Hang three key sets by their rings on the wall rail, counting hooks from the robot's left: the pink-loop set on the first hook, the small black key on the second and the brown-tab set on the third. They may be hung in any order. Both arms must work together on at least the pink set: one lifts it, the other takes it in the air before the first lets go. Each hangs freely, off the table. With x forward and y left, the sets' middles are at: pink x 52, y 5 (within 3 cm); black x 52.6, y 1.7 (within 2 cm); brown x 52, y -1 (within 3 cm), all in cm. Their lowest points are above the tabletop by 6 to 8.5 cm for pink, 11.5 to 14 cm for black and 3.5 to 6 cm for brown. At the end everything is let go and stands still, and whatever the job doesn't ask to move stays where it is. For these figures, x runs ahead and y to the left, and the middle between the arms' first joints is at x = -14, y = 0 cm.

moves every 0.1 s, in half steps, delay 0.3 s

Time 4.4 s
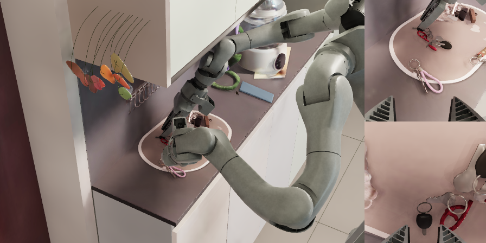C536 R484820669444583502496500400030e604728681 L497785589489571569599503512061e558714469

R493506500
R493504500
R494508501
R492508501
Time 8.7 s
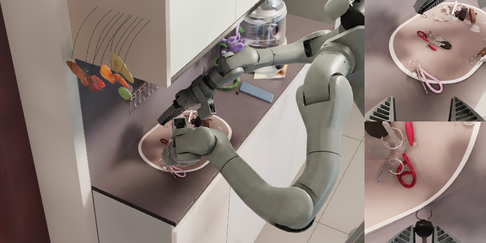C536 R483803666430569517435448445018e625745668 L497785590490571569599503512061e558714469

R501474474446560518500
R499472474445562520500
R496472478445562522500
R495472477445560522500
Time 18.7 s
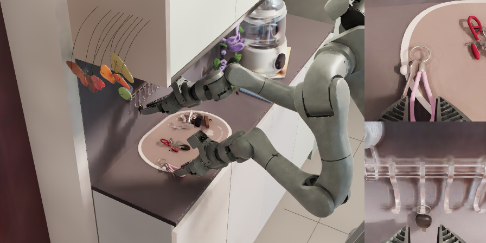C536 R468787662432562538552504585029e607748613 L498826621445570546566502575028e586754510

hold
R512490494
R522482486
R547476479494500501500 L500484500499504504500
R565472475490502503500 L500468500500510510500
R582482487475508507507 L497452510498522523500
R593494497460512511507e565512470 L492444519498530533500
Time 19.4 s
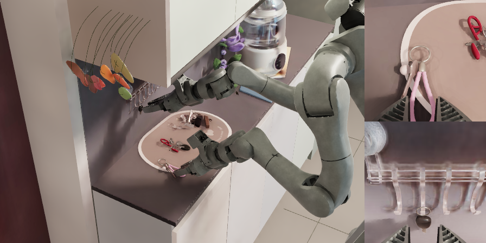C536 R471782660431562538552506585029e611749611 L498825621445569546567503574028e585753508

R600498507452514515510e568510470 L489446526498536540500
R604500515452514515507 L486450530499538543500
R601502510450514516510 L489460534498540545500
R592500502447514516507 L486464534498540548500
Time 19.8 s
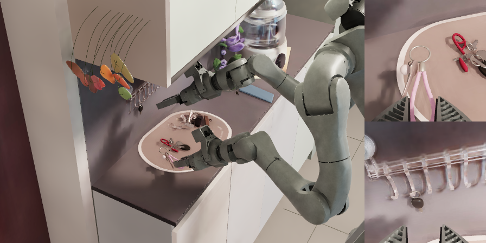C536 R487777659427563527555531578037e620750604 L497815625442558557577519561028e578750499

R565502487445516512509e493476458 L483462537500538549500
R539502476443516508506e484488484 L483462537500538549500
R512510479447516506506 L486462537501536550500
R494516481449516503500 L485462536503534551500
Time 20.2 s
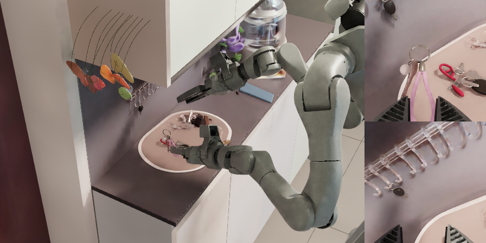C536 R504776659421561510556563554048e625748597 L494807632443539572580546538028e566743492

R471524479460512501500e487506518 L485466531504528547500
R456534486471510499500e488508521 L485466528504522542500
R464526489484506498500 L489476522505516528500
R476514493491502499500 L492484514503510517500
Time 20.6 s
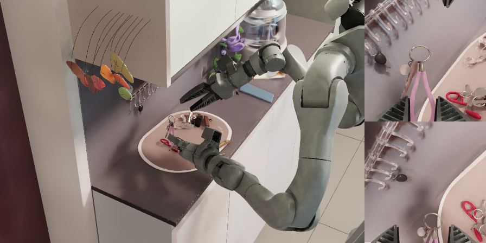C536 R503778654419559496557579522053e622747597 L491801639452520585567571521028e556740491

R488506496e506510516 L495490507501504508500
R497502500e512510514 L499494504
R504506505 L500496503
R503504502 L503496502
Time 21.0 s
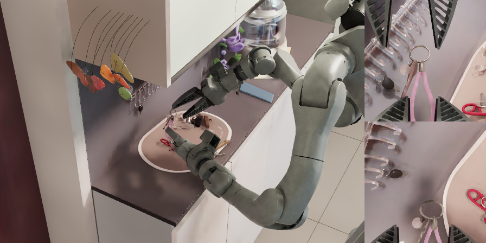C536 R497782652419559493558581514053e620748599 L489798641456512589557580517028e551739494

L503496502
L503496502
L503498502
hold
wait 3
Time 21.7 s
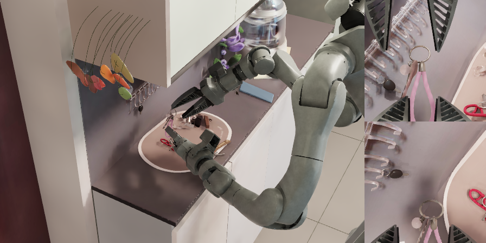C536 R497782652420559493558580514053e621749600 L489797642456512589557580518028e551739494

R487512501
R477518501
R479516502e515518530
R481510499499500502496e523522536
R487514505
R484510501
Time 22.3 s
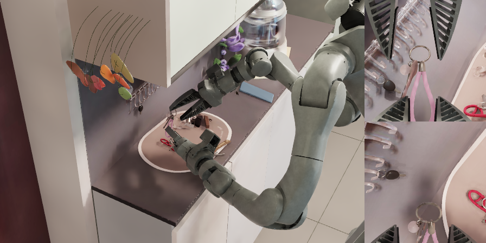C536 R494784652420559493558580514053e621749602 L489797642456512589557580518028e551739494

R485506497e516514529
R488506499e522516535
R494508505
R490504500
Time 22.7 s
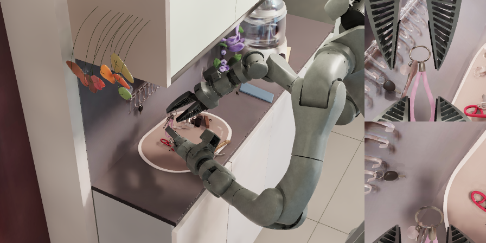C536 R491786652419559493558581513049e624752607 L489797642456512589557580518028e551739494

R488504496
R490504497e511508523
R494502498502500501495e514508522
R499500504502500501495
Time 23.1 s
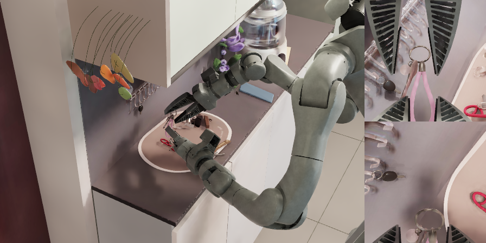C536 R490788653420559493558580513049e626754611 L489797642456512589557580518028e551739494

R498500499500498500494
R498500496500498500494
R498500499500500500494
R500500500500500500494
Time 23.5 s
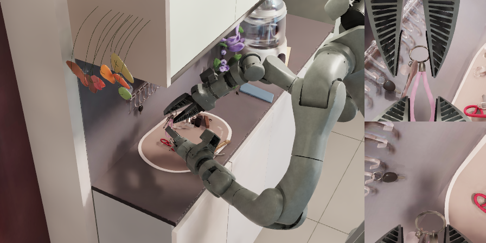C536 R490788653419559493558581513042e627754613 L489797642456512589557580518028e551739494

R500500500500500500494
R500500500500500500494
R500500500500500500494
R500500500500500500495
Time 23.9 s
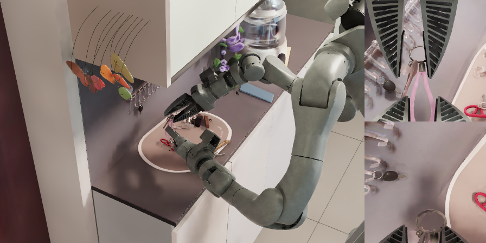C536 R489788653419559493558581513034e627754613 L489797642456512589557580518028e551739494

R500500500500500500507
hold
hold
hold
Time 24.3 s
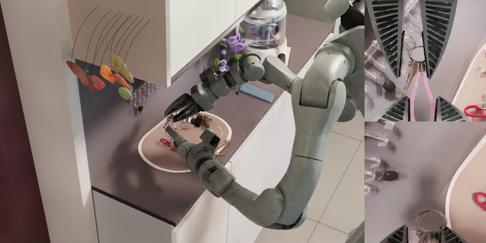C536 R489788653419559493558581513033e627754613 L489797642456512589557580518028e551739494

hold
L500500500500500500514
L500500500500500500510
L500500500500500500505
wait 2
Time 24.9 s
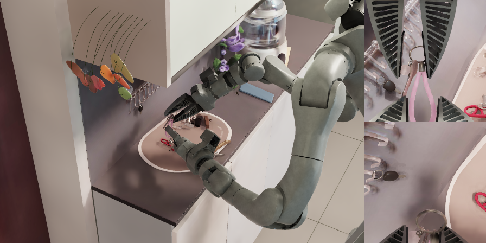C536 R489788653419559493558581513033e627754613 L489797642456512589557580518037e551739494

hold
L505498486
L511496474
L519492452501498496500
L524490439501496491500
R496498499513496499500e511506515 L513490430505490479500
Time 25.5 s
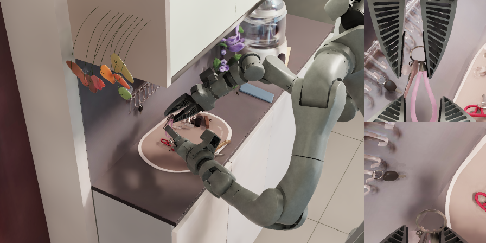C536 R489788653419559493558581513033e627755614 L490796640456511589557580518037e551737491

R488496499526494499500e512506518 L499490428509484467500
R477486501543490498500 L484486430511478456509
R469480502556486498500 L478486431513474450509
R466476503561484497500 L479486433514472446510
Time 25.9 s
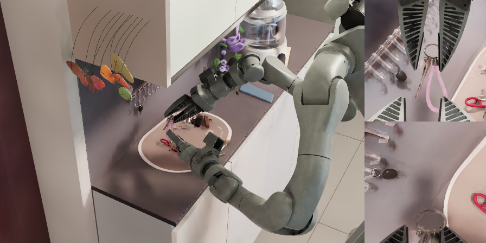C536 R489789652420560496558578522033e628755615 L491792627451513587565572526037e555731482

R465476505563484498500 L480488435514472446506
R459480506561484494500e477498511 L482488436514474446509e548472463
R455482508560484491500e464494506 L482490436514474446507e550476467
R446480496557484489500 L486492444512476452507
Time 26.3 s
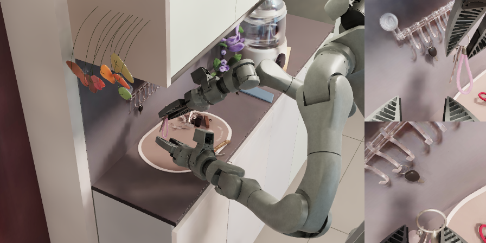C536 R483785651422560514556559558032e628756619 L483786614441523577578542547049e562724474

R440482502558484484500 L492494453510480458500
R442482513553488484500e428480501 L498498469508488471500
R445480515546492486500e433476484 L501502481506492482500
R460488491527492490500 L503504492501496491500
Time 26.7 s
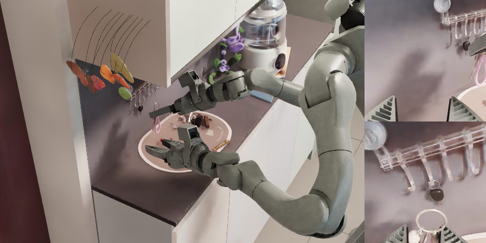C536 R473784651425558531552524582032e620754621 L477781602438536569577510564058e569720469

R473490493516494494500 L504504498
R486492500510498497500 L506504499
R494496498e493496485 L504504501
R497496498e500498486 L504504501
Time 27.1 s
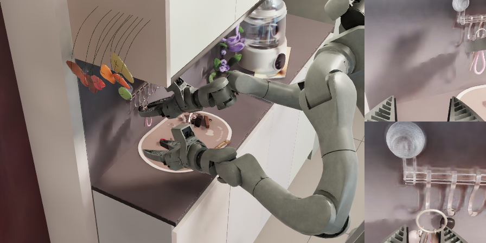C536 R466782653428556541549499587032e611751621 L477781600438539568575504566058e571720468

R501504496 L503504500
L503502500
hold
hold
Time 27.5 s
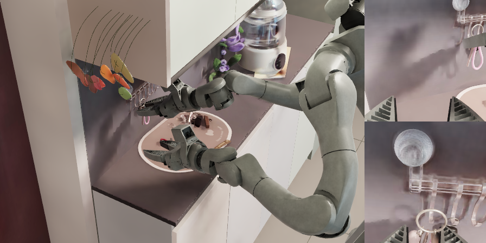C536 R465781653428555542548497587032e609750620 L477781600438539568575504566058e571720468

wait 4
R494506505
R490514510
R484514516
R482514519
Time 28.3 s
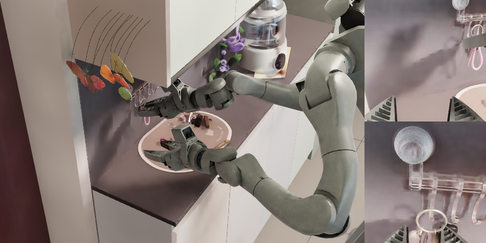C536 R465783653428556541548497588032e609750620 L478781600438539568575503566058e571719468

R487506515e494496491
R489498512e495496487
R490504500
R492508501502498501500
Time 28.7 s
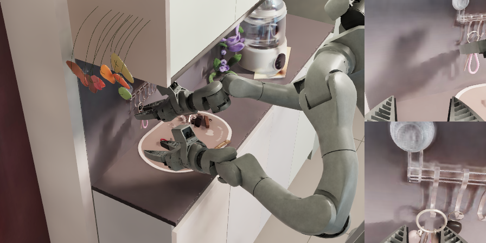C536 R462785657428555542549497587032e608750620 L478781600438539568575503566058e571719468

R490504507504500505500
R492500504
R494502498
R495502497502498504500
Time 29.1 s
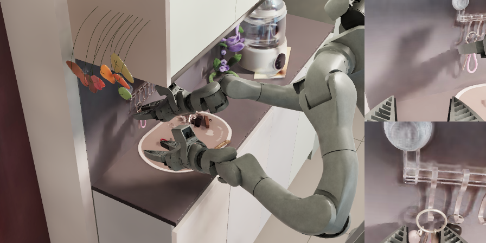C536 R461787657427554542549498587032e607749620 L478781600438539568575503566058e571719468

R494504498504498505500
R498506499
R500508497503500502500
R498506496
